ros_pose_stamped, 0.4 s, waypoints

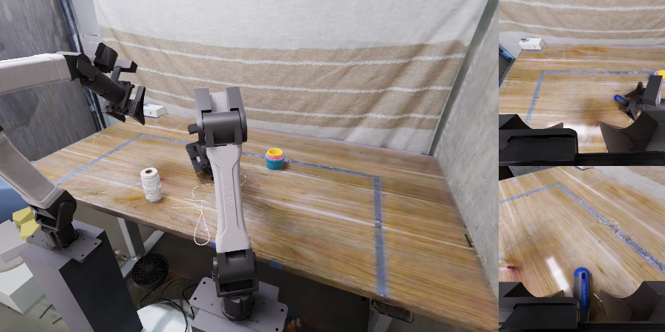R 420 46 13, 42 58 -70, 81 -59 0, 74. L 334 256 209, 72 2 -69, 3 -100 0, 74. Camera -293 -387 539, 80 30 -53, 35 -94 0
right_pose: {position: {x: 0.4199, y: 0.0456, z: 0.0127}, orientation: {x: -0.822, y: -0.416, z: -0.347, w: 0.176}}
right_gripper: {position: 0.0740}
left_pose: {position: {x: 0.3344, y: 0.2557, z: 0.2093}, orientation: {x: -0.919, y: -0.015, z: -0.394, w: 0.004}}
left_gripper: {position: 0.0740}

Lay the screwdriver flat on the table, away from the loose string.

right_pose: {position: {x: 0.4221, y: 0.0474, z: 0.0147}, orientation: {x: -0.822, y: -0.413, z: -0.349, w: 0.178}}
left_pose: {position: {x: 0.3343, y: 0.2557, z: 0.2091}, orientation: {x: -0.919, y: -0.015, z: -0.394, w: 0.004}}
